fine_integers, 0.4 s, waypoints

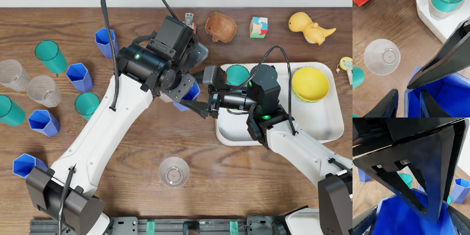R 327 23 250, 21 97 -11, 98 -20 6, 60. L 348 38 254, 33 -25 -91, -66 -75 -3, 21. Camera 35 51 906, 32 -1 -95, -1 -100 1
32698,2284,24997,-14291,-12279,-13374,6032,34827,3843,25363,27605,-10574,6195,2134

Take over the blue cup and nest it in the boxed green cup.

33900,257,24880,-14825,-12183,-13904,4902,34182,5098,28024,27627,-10588,6115,2178
